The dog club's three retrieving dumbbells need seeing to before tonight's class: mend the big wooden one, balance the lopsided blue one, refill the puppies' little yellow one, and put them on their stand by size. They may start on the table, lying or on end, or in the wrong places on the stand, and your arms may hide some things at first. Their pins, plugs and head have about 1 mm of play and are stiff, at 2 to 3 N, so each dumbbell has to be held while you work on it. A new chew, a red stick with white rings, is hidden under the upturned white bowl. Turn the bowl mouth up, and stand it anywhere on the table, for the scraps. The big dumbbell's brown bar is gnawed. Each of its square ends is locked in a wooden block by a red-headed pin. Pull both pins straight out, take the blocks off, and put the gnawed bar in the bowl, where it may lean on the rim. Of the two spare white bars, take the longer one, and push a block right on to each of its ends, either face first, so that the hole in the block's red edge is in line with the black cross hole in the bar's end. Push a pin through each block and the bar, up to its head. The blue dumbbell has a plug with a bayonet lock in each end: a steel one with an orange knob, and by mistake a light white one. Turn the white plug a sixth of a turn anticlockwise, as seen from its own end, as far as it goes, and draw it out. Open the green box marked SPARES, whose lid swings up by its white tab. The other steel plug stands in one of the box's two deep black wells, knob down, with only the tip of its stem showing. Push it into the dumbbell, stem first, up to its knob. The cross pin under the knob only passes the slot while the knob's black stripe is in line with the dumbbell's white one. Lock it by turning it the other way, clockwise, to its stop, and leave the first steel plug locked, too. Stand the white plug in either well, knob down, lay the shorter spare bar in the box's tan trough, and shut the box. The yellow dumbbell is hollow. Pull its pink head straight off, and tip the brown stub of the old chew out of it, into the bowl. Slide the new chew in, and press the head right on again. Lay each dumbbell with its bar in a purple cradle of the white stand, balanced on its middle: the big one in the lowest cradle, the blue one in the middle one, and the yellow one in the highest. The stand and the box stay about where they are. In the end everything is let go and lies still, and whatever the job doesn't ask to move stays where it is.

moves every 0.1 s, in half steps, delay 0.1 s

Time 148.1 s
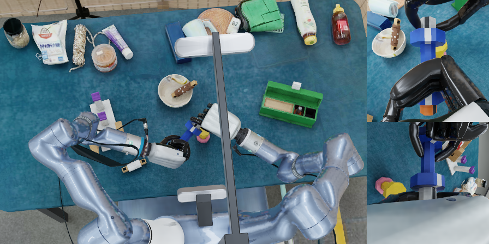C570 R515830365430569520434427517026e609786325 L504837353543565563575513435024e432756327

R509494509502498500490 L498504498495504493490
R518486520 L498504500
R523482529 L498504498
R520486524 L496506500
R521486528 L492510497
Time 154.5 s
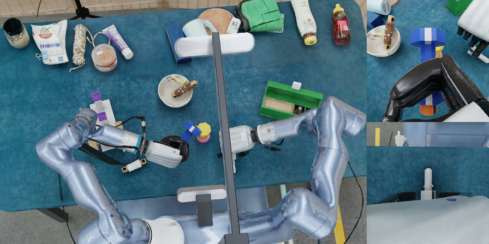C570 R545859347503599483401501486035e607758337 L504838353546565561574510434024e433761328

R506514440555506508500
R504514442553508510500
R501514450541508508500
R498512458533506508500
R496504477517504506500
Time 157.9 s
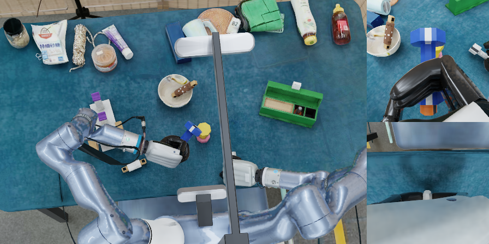C570 R546862339492595531400494494013e627773314 L504838353546565561574510434024e433761328

R553450536488538541492
R562454543485546551492
R568458545484550555492
R564458543484550555492
R562456545486550555492
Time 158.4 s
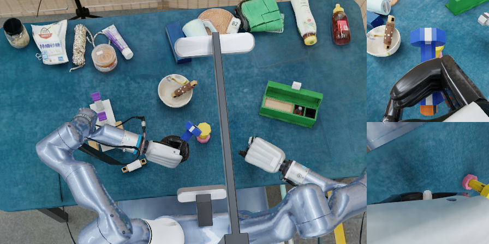C570 R561850349462589525418455536013e630777303 L504838353546565561574510434024e433761328

R561456547486550555492
R563458547484550555492
R563458547484550555492
R562466545484550555492
R560476545484552555492
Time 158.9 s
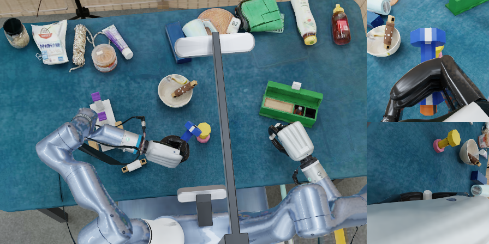C570 R576839361435567536472435571013e629785292 L504838353546565561574510434024e433761328

R560490545482552554492
R560498543482550556492
R560502543482550556492
R558502544482550556492
R558502544484550557492
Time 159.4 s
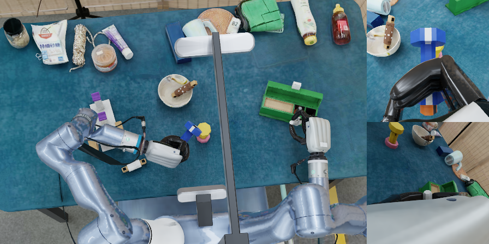C570 R592839373430540559537450578013e626791285 L504838353546565561574510434024e433761328

R558500544484548559492
R556500544482548558492
R556500544482548556492
R544498537487542549492
R535496534492534541492
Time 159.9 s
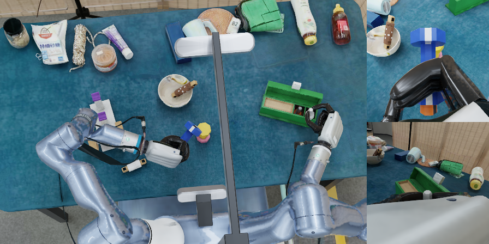C570 R608840383446521582582491556013e623794285 L504838353546565561574510434024e433761328

R516496520496518522492
R503494506499504506492
hold
hold
hold
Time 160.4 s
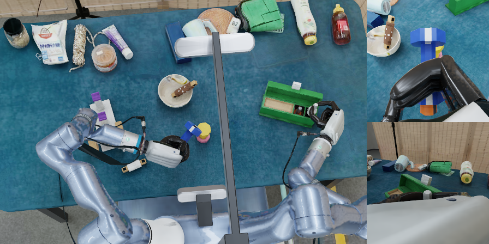C570 R610840386451518585586500550013e622795286 L504838353546565561574510434024e433761328

hold
R502504502
R500508502502500502492
R500512502
R498514502
R496516500
R494516501
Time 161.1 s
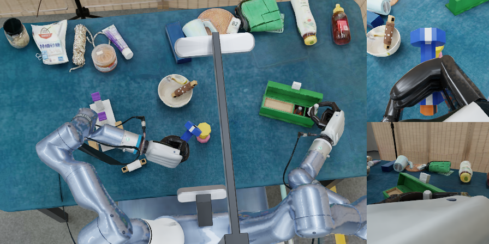C570 R610842386451516586587501550013e622796286 L504838353546565561574510434024e433761328

R496522502
R498530500
R496538496
R495544493494498501492
R496526498
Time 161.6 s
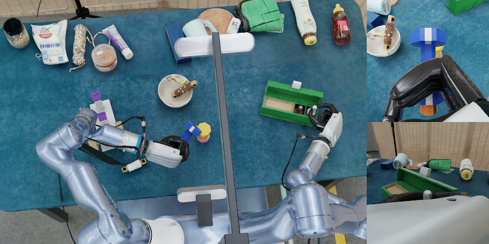C570 R610847386451516586587501550013e620798287 L504838353546565561574510434024e433761328

R496520500
R496516500
R496516500
R496516500
R496516500
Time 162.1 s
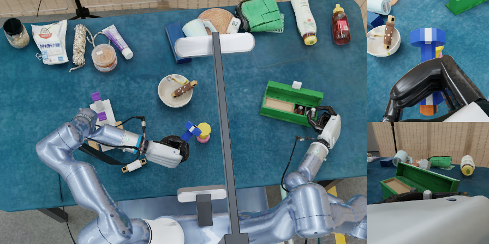C570 R610851386450516585587501550013e618799287 L504838353546565561574510434024e433761328

R496510500
R496504500
R496502500
R496502500
R496502500
R496502500
R496502500
R496502500
hold
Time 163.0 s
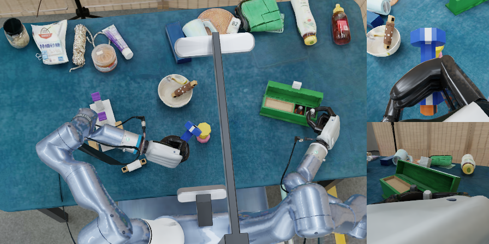C570 R610852386450516585586501550013e618799288 L504838353546565561574510434024e433761328

hold
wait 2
R500502500500500500520
R500500500500500500520
R500500500500500500514
hold
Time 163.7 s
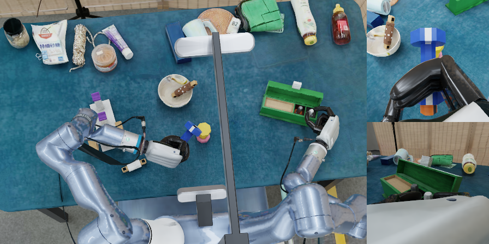C570 R610852386450516585586501551020e618799287 L504838353546565561574510434024e433761328

hold
hold
R507490489496500498500
R512480477494500495500
R508476479481502488500
R496478485470500481500
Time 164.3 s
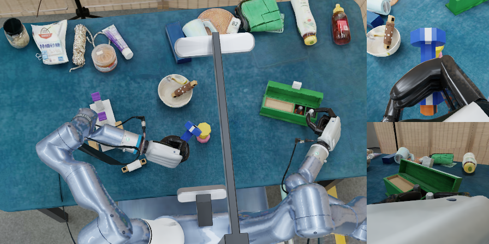C570 R610851382451527583586500551020e619797289 L504838353546565561574510434024e433761328

R475474507464500480500
R468482521457500473500
R463482524464500480500
R470484521473500485500
R485492510487502493500
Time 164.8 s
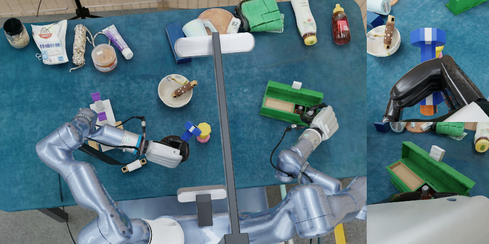C570 R604848384460564566585500552020e619795300 L504838353546565561574510434024e433761328

R495494508
hold
hold
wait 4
R497508506
R495516510
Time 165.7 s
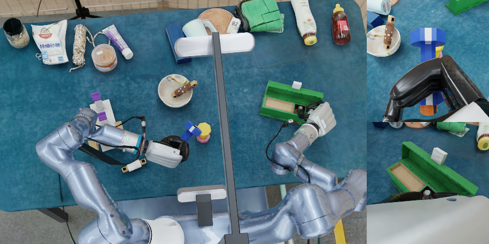C570 R603848386461564566586500551020e617795304 L504838353546565561574510434024e433761328

R493518511
R495514508
R495512506
R493512505
R493512505
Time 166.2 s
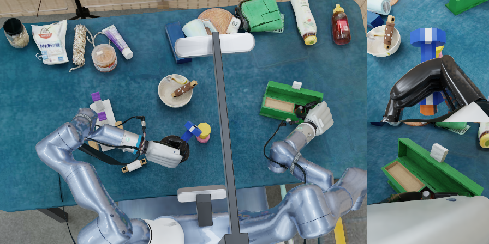C570 R602852388461564566586500551020e615797306 L504838353546565561574510434024e433761328

R493512505
R495510506
R496506504
R496504500
R496504500
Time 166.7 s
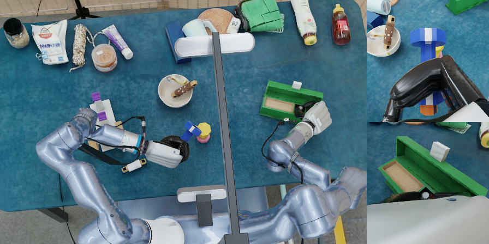C570 R602853389461564566586499551020e614797306 L504838353546565561574510434024e433761328

R496504500
R496504498
R496504498
R496504498
R496504498
R496504498
R496504498
R496504498
R498504498
R498504498
R498504498498498500476
R498504498498498500476
R498504498498500500492
R498502498500500500492
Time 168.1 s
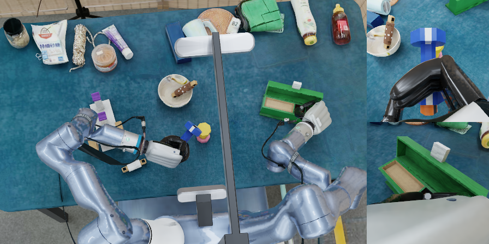C570 R601853389461564566586499551013e614797306 L504838353546565561574510434024e433761328

R498502498500500502492
hold
hold
R498488500
R498474500
R502452502
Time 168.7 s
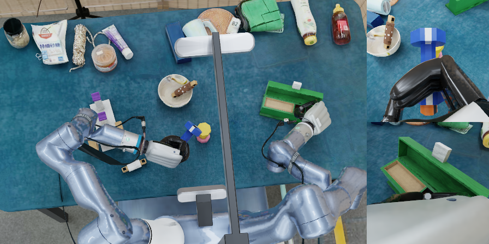C570 R600852388460564565586501552013e615796307 L504838353546565561574510434024e433761328

R505434507
R505434507
R505438507
R504456502503494492492
R504468498504486484492
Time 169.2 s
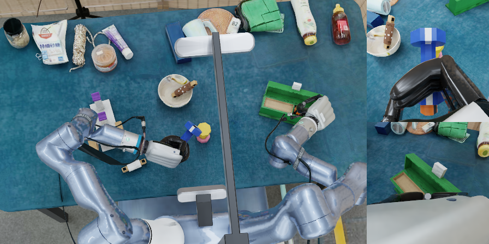C570 R600840388459565564585500553013e619792308 L504838353546565561574510434024e433761328

R503482486503470468492
R505486476505456456492
R503490470505448450492
R503490468504446446492
R503492468504444446492
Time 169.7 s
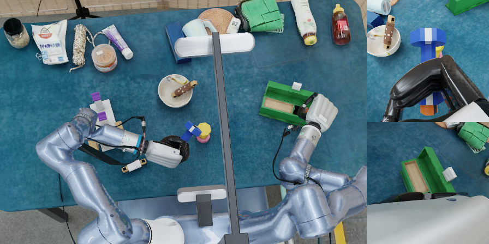C570 R599837382463577551553472580013e626783304 L504838353546565561574510434024e433761328

R503490468506444446492
R501494468504444444492
R495496467504444444492
R475510467506444446492
R455524465506444446492
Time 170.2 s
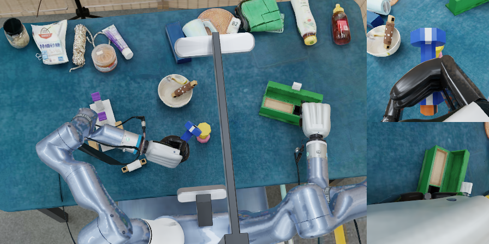C570 R596838373480590539490459591013e632773303 L504838353546565561574510434024e433761328

R431538465505442448492
R419544465505442448492
R413548463505444450492
R411546462505444452492
R415546463503444452492
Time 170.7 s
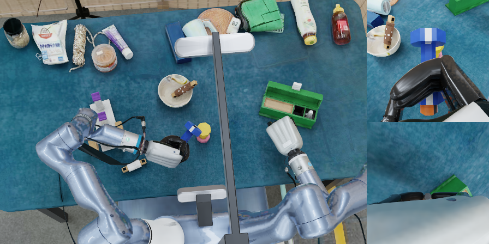C570 R577850363506592538432476569013e629775310 L504838353546565561574510434024e433761328

R415546465503444452492
R431544473504456464492
R446542478503468476492
R475534493501484486492
R488524501500494496492
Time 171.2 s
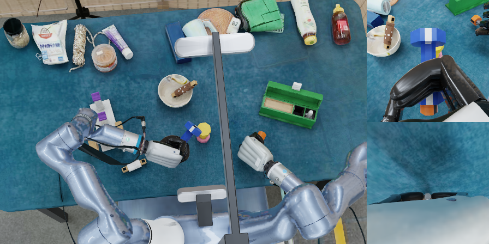C570 R562862355520588543409500541013e623778317 L504838353546565561574510434024e433761328

R497508506
R497498506
R498494504
R498494504
R498494504
R498494504
R498494504
R498496504
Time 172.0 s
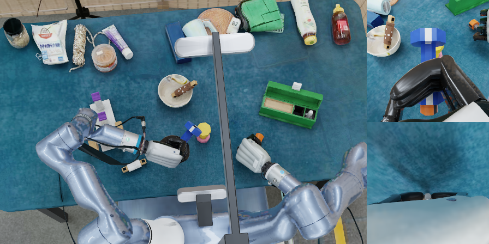C570 R562864356520588543409500541013e622779318 L504838353546565561574510434024e433761328

R500496504
R500498504
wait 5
R500498502502500500539
R500498502502500500539
R500500500500500500523
R500502498500500500506
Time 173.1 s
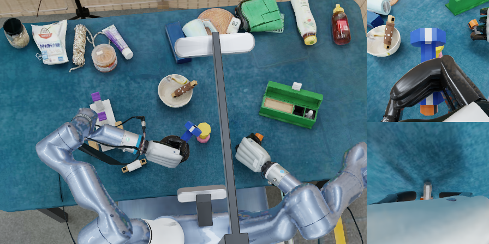C570 R562863356519587545408500540039e621779318 L504838353546565561574510434024e433761328

hold
hold
hold
R497490488496500502500 L496488498482494496490
R492478479492500503500 L494476497465490492490
R499476490479500508500 L494462499449486485490
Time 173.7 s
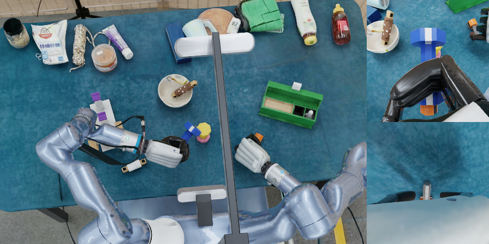C570 R561861354518589543409499540040e622776319 L503836353545572553577499436024e433762327

R506478503468500513500 L492456499440484482490
R517484528460500516500 L492452497436484481490
R522492543454498517500 L492452499436484481490
R530494556458496514500 L494452499436482479490
R533496554460496514500 L494450499436480479490
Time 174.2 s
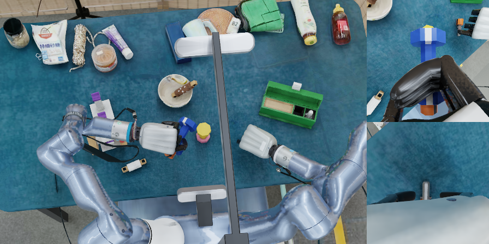C570 R562858359499600502409498542040e620759328 L501825352552585511581455463024e432765326

R530500543467496511500 L492450499436482481490
R526500539475494505500 L490450501438482481490
R514500522488496503500 L492458503447484484490
R507502511 L493468505457486487490
R500502496 L495484506479492494490
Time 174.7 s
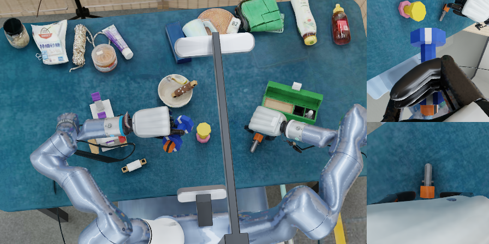C570 R567858366492598483409500541040e614753334 L499814351565572476575434505024e428765324

L496494504
hold
hold
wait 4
R502512502500504500500
R502522504500506500500
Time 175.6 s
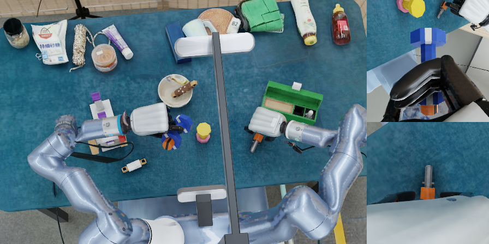C570 R567859366492598483409500542040e614754334 L499813351566571475575434507024e427765323

R500526502500506500500
R498518504
R498514502
R500514504
R498514502
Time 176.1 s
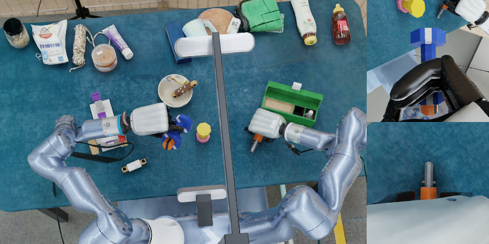C570 R568864366492598483410500544040e614758334 L499813351566571475575434507024e427765323

R498514502500502500500
R498512502
R498508502
hold
hold
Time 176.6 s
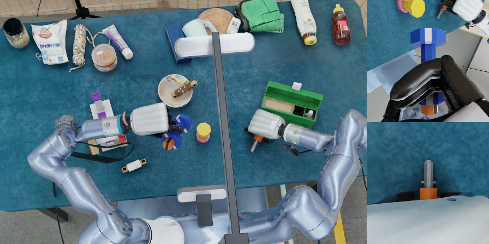C570 R568866366492598483410501544040e614761334 L499813351566571475575434507024e427765323

hold
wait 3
R500500500500500500460
R500500500500500500460
R500500500500500500479
R500500500500500500479
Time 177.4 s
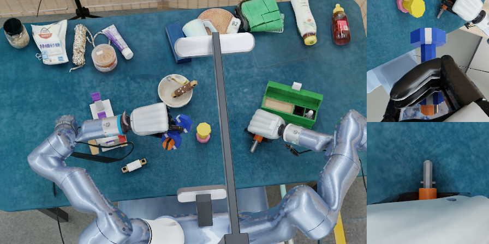C570 R567866367492598483410500545026e614760334 L499813351566571475575434507024e427765323

R500500500500500500479
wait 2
R498482502500500502490 L502500502
R496464502
R473446509499502514490
R450440515495504524490
R421440522494504538490
R405446524493504546490
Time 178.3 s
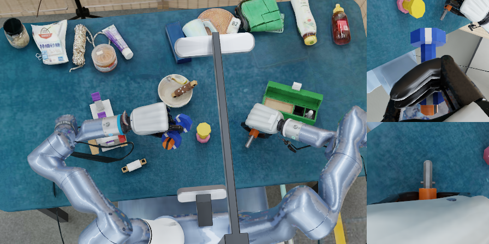C570 R558854369475595479413488548026e613759334 L499813351566571476575434508024e427765323

R397452525491504549490
R397454523487504549490
R397452525487504549490
R395452525487504549490
R393452523485502549490
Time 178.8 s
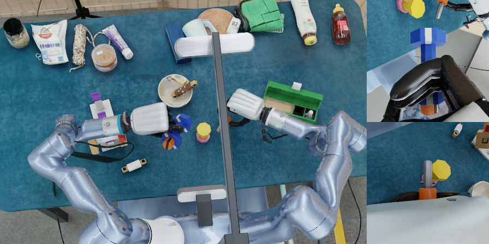C570 R533842375436571471428459556026e606771335 L499813351566571476575434507024e427765323

R393454521485502549490
R406456512488502541490
R420458499488502533490
R449466489494500519490
R470474479499500508490
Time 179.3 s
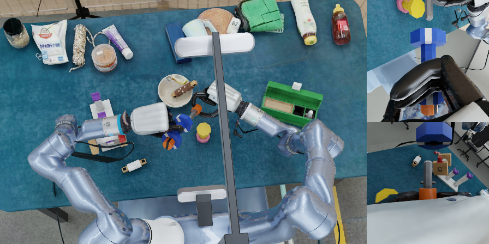C570 R512832377417544466445445563026e597782335 L499813351566571476575434507024e427765323

R488484485
R496490496
R500496502
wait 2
R496494498
R495488491
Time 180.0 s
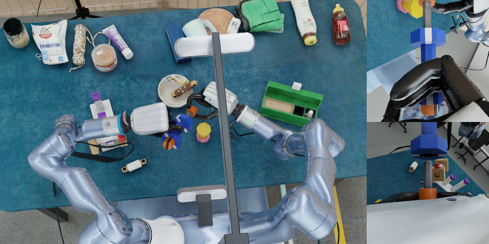C570 R510830375417543466445445563026e597781336 L499813351566571476575434507024e427765323

R493486487
R494486485
R490484481
R488480477
R487480472
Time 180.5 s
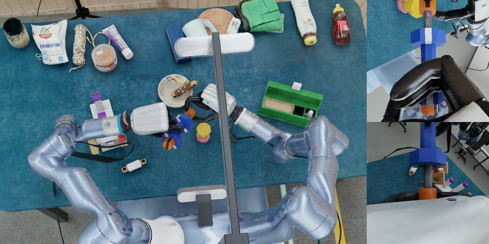C570 R508827371417544466445445563026e599778336 L499813351566571475575434507024e427765323

R489480473
R485476468
R487478470
R492486483
R497494494
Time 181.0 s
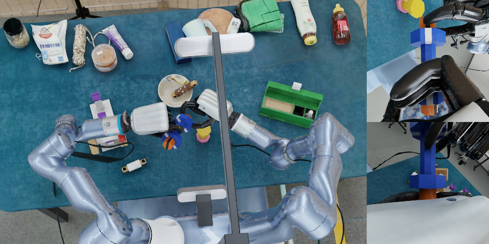C570 R506823365417544466445445563026e601775337 L499813351566571475574434507024e428764323

R498496496
R498496496
R498496498
R498496498
R498496498
R498496498
R498496496
R498496498
R498496498
R498496498
R498496498
R498496498495492491490 L500500500505506511490
R498496498492486483490 L500500500510512519490
R500496498491482475490 L498498502513518526490
R500498496487480470490 L500500500513520530490
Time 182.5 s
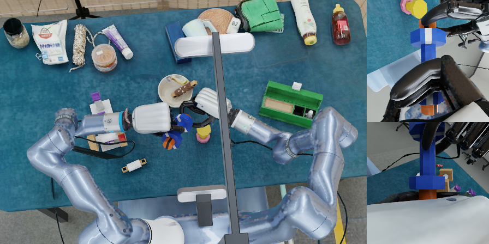C570 R506823365425550457435455561026e600766340 L499813351556579475581442498024e429758325

R500496498487478470490 L500498502515520530490
R500496500487478470490 L500500502515520530490
R500498500489478471490 L500500502515520532490
R498496502491478471490 L500500504515520532490
R498496502493480473490 L498500504515518528490
